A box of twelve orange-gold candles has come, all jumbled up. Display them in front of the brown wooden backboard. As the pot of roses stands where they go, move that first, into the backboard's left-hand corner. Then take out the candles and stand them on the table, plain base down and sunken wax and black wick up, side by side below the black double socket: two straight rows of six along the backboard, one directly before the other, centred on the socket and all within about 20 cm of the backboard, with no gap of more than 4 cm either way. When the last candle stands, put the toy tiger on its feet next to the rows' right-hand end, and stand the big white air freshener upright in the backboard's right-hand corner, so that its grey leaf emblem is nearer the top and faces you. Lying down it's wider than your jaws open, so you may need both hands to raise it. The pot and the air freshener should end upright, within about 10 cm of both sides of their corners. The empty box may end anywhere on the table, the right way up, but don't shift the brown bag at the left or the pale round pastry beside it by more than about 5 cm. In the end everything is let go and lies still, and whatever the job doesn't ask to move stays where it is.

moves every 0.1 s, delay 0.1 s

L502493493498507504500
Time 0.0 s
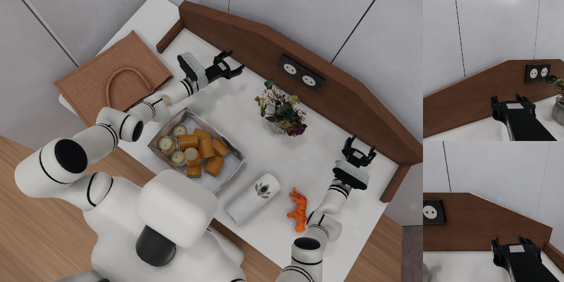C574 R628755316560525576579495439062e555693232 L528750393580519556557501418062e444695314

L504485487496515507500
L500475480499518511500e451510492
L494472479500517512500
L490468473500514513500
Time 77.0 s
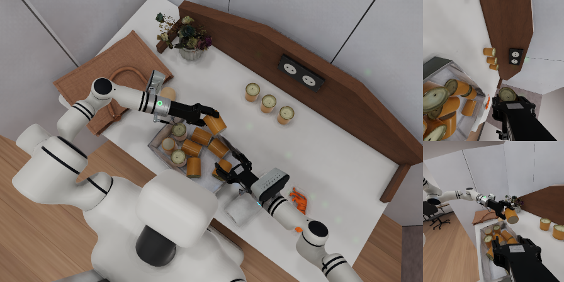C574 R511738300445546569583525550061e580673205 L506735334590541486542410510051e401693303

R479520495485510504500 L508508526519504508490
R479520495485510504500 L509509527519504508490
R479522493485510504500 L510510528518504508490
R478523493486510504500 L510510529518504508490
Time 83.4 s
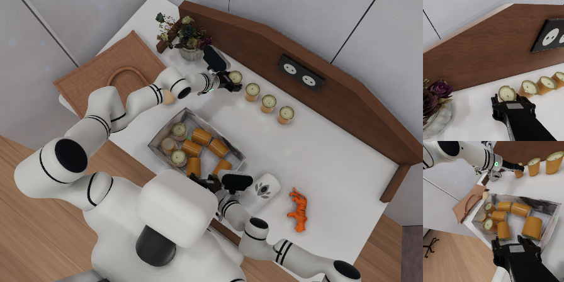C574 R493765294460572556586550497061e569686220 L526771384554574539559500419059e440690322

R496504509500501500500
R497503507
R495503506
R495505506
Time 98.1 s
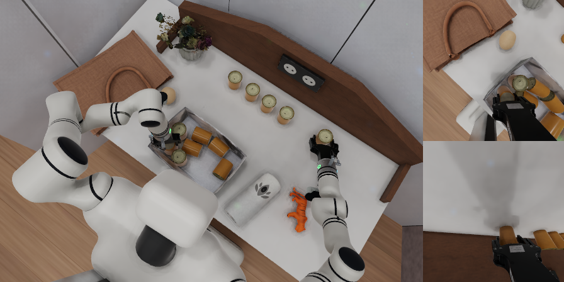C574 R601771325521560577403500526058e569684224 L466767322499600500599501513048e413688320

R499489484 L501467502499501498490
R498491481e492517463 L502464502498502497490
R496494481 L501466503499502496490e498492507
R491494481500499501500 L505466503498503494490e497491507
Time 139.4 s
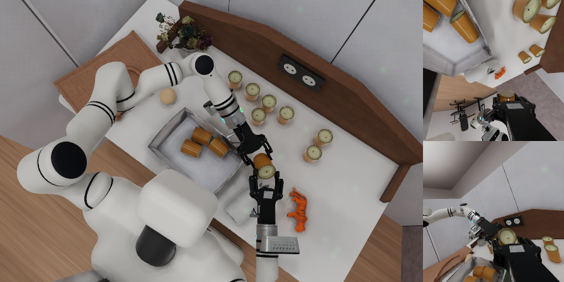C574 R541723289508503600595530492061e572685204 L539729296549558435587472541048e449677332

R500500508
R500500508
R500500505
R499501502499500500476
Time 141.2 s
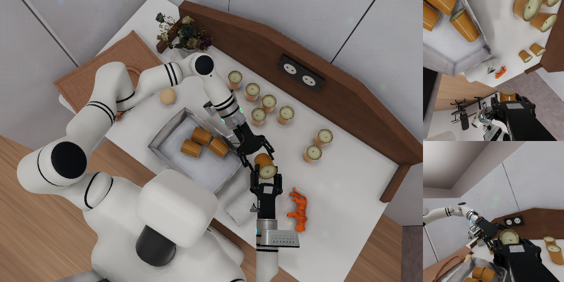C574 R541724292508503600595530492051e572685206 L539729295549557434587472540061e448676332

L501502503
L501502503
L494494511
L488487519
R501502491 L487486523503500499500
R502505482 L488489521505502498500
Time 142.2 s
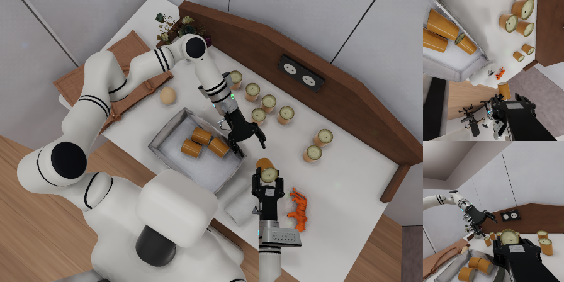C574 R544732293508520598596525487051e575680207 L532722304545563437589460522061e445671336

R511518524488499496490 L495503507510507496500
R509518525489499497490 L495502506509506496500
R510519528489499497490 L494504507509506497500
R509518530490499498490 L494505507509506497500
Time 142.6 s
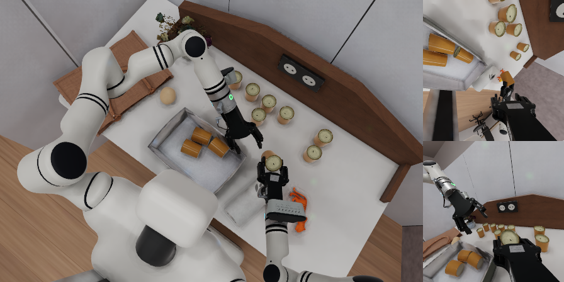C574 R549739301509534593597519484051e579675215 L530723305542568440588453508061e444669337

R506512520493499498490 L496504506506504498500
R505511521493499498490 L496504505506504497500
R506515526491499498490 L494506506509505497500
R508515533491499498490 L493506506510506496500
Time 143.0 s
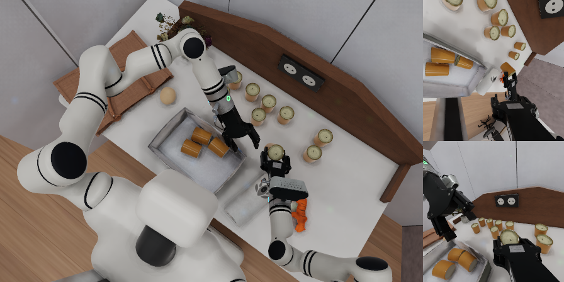C574 R553746310509546588597515482051e579670224 L527724306540572443586449496061e443668338

R504510522494498499490 L496504506506504497500
R503509523493498498490 L496505506506504498500
R506515527490499497490 L494507506508505497500
R507513535490499497490 L492507505509506496500
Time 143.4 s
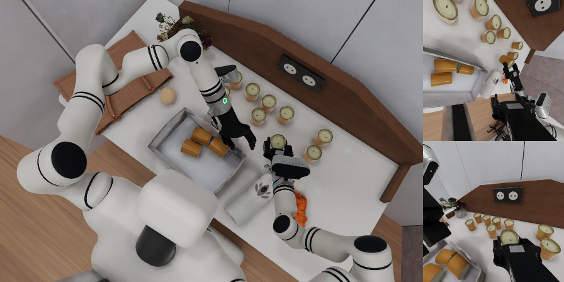C574 R557753321510558581598509481051e577664236 L525725307539576447581445481061e441668338

R501509523493499499490 L495506505506503497500
R501510523491498498490 L494507506508505497500
R503519525486498497490 L491509507511508496500
R502511526490498498490 L492507506509506496500
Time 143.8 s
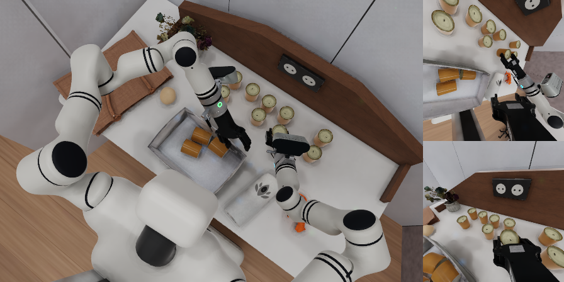C574 R560758329511568572598504481051e573659246 L522727308538579452576444468061e438668338

R495513517494498499490 L491509505510507495500
R496524506494499499490 L487512506513510494500
R494518502497499500490 L485513506514511494500
R494506501 L485513507514510494500
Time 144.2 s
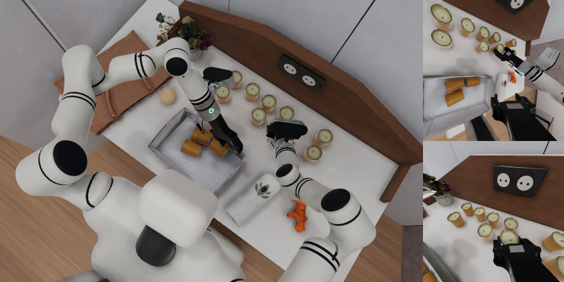C574 R561765335511575566599500483051e565658255 L516732309538583460564445446061e431669338

R498502499 L484514506514510494500
L483514506514511493500
L483514505514511493500
L483514505514510494500
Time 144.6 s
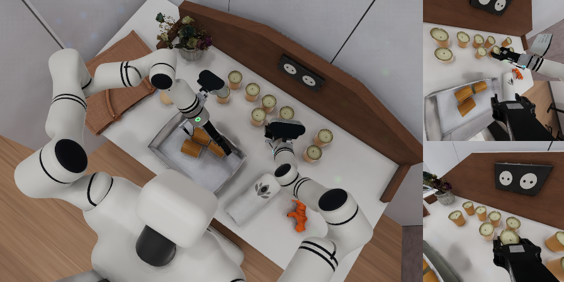C574 R560766335511575566599500483051e564659255 L510737311541586470547452426061e422670336

L482514505513511494500
L482514506513511493500
L482515506514510493500
L481515504514510494500
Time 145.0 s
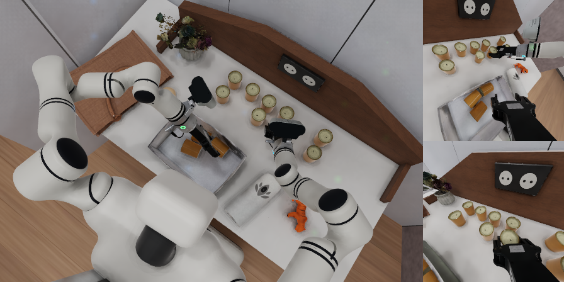C574 R560766335511575566599500483051e564659255 L502743313545587480528465411061e411672332

L481514504513510494500
L481514505513511493500
L480514506513510494500
L480514506513510494500
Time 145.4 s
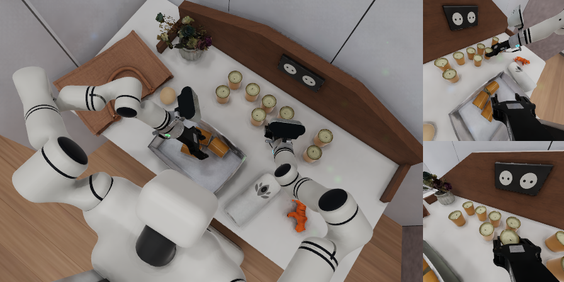C574 R560766335511575566599500483051e564659255 L496747314550585487510479403061e401672327

L480514505513510493500
L479514505513510494500e472496473
L479514505513510494500
L480514506513509493500
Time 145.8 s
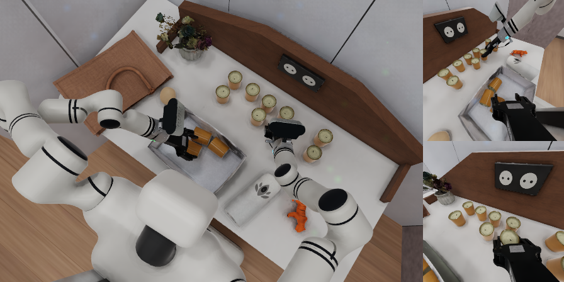C574 R560766335511575566599500483051e564659255 L488753315559581495489502401061e389669318

L478514508513509494500
L478513508513510494500
L479513509513510494500
L479513510514509495500e506477521
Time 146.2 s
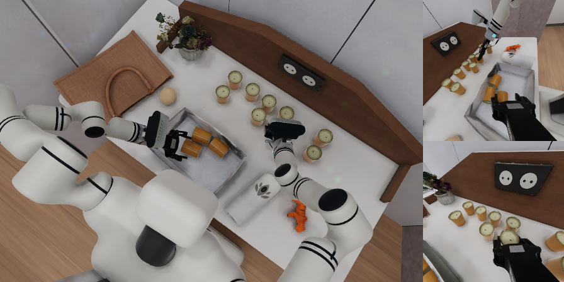C574 R560766335511575566599500483051e564659255 L481757317565576498475519405061e384664315

L488506509509505497500e506487515
L490505507507505497500e510490517
L491505508509507495500
L489506507510508496500
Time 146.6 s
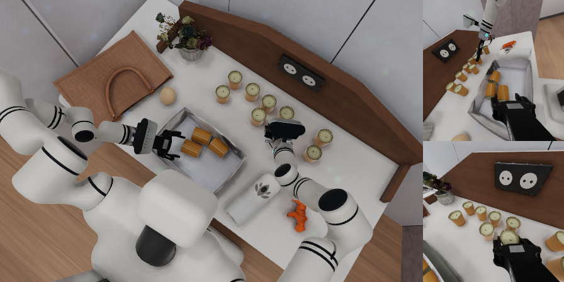C574 R560766335511575566599500483051e564659255 L476761319570572501468533411061e387659321

L495502506506504497500
L496502504504503498500
L496503502505504497500e496505494
L495504503506505497500e495507491
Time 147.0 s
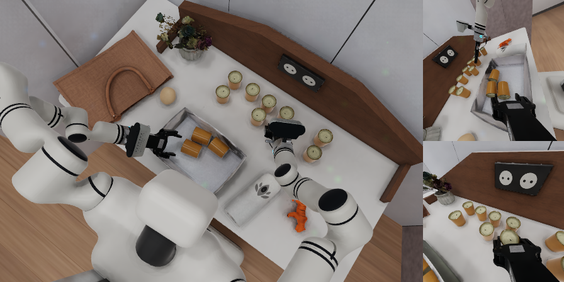C574 R560766335511575566599500483051e564659255 L473763321573568502462543418061e388659323

L494504502505504497500
L494503502505504497500
L495503501504503498500
L497502500
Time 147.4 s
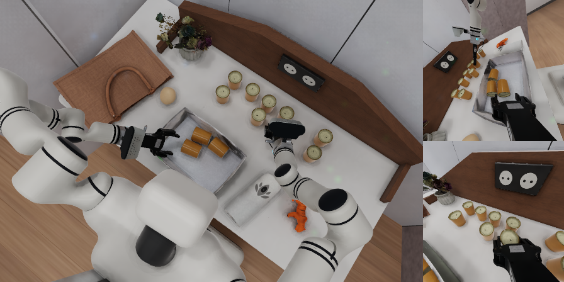C574 R560766335511575566599500483051e564659255 L471764322576565503460550423061e387661321

Le497502495
hold
hold
hold
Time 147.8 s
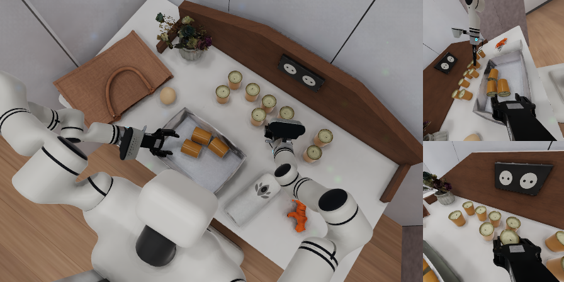C574 R560766335511575566599500483051e564659255 L471764322576565503460550424061e387661320

hold
R500504499
R500508499
R499508499
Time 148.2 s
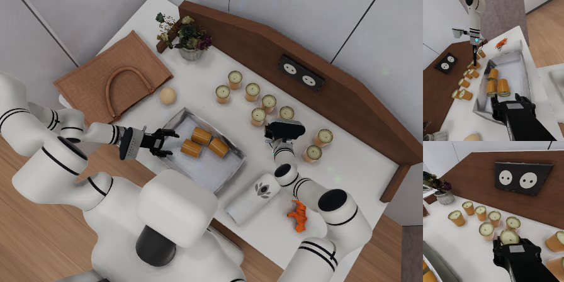C574 R560767335511575566599500483051e564660255 L471764322576565503460550424061e387661320

R499507499
R499507499
R499507499
R499507500
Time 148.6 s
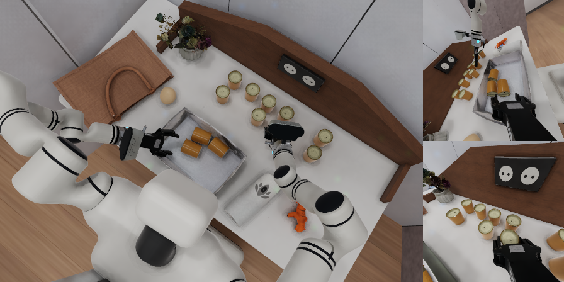C574 R560769334511575566599500483051e564662254 L471764322576565503460550424061e387661320

R499506500
R500504499
R499503498
R499503498500500500514
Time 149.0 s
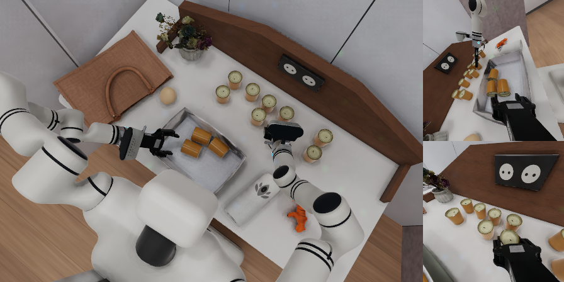C574 R560771335511574566599500483051e563664254 L471764322576565503460550424061e387661320

R499503497500500500510
R498502497499500500507
R499501499
hold
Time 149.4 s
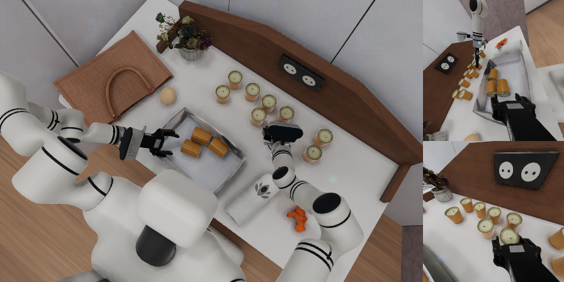C574 R560771334512574566598500482059e563665254 L471764322576565503460550424061e387661320

hold
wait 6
L503503500
L505506500
L507507500
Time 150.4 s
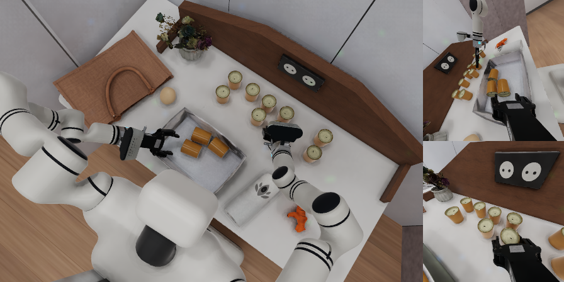C574 R560772334512575566598500483059e563665254 L472765322576565503460550423061e387662320

L508507501
L509507501500499500500
L509506501e500512493
L509506501e500511493
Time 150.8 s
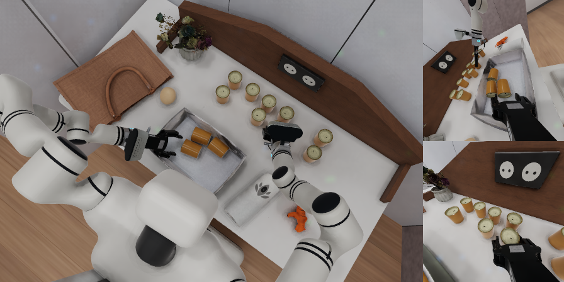C574 R560772334512575566599500483059e563665254 L475768322576565503461550423061e388666319

L508507500
L509506501
L509502502
L510501502
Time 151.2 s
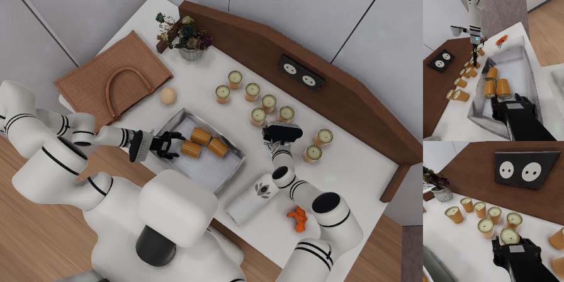C574 R560772334512575566599500483059e563665254 L476771321575566503460549423061e389669318

L512501503
L513502504
L513501504
L512500504
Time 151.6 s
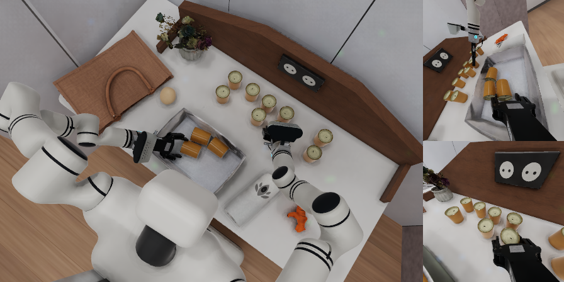C574 R560772334512575566599500483059e563665254 L478773321575566503460549423061e390672318

L512500504
L511500504
L511501504e503508496
L500500500500500500500
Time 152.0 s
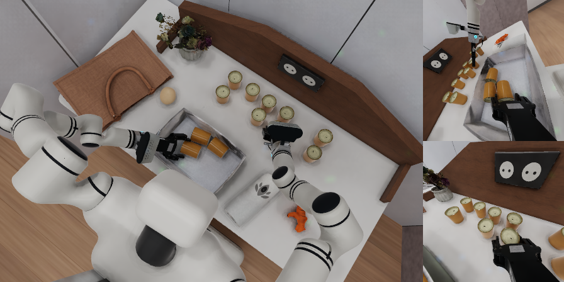C574 R560772334512575566599500483059e563665254 L480774320575566502460549423061e391673318

L500500500
L503498502
L502497502
L502497502
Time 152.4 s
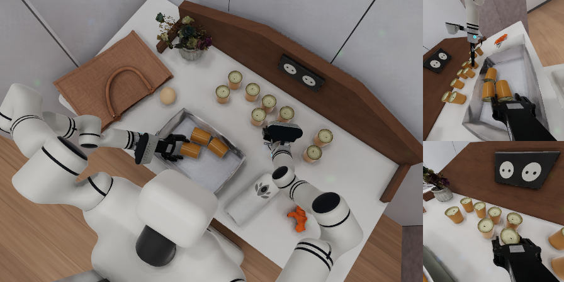C574 R560772334512575566599500483059e563665254 L479774320575566502459549423061e391673318

L502497502
L502497502
L502497502
L502497502
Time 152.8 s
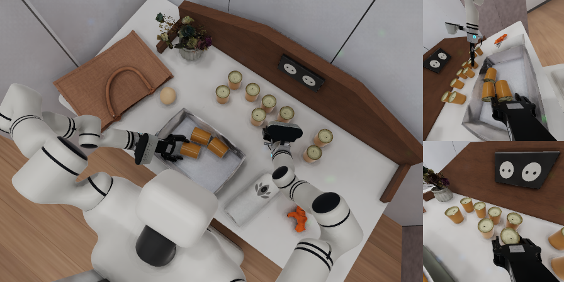C574 R560772334512575566599500483059e563665254 L479774320575566502459549423061e391672318

L502498502
L496492502
L490486502
L485482501
L482481500
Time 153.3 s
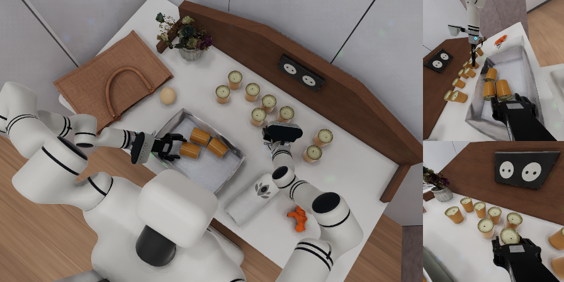C574 R560772334512575566599500483059e563665254 L475770320575566503460549423061e388668317

L479479500
L476478500
L487485501
L496495501
